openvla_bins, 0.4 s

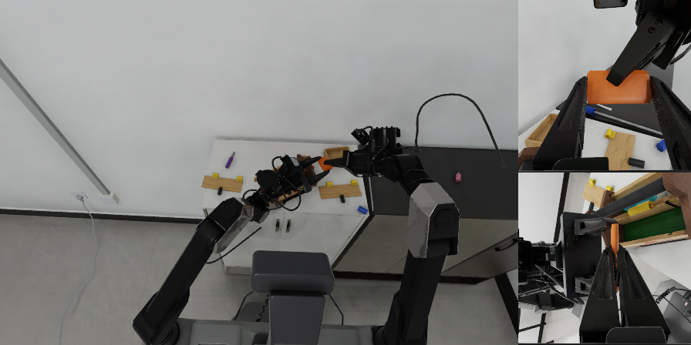R 210 -29 890, -79 -3 61, 59 25 77, 4. L 193 -22 892, 89 -45 -1, 38 77 -52, 49. Camera 927, 0 -56 -83

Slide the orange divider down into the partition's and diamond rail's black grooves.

128 128 128 128 128 128 0 128 128 128 129 129 129 145
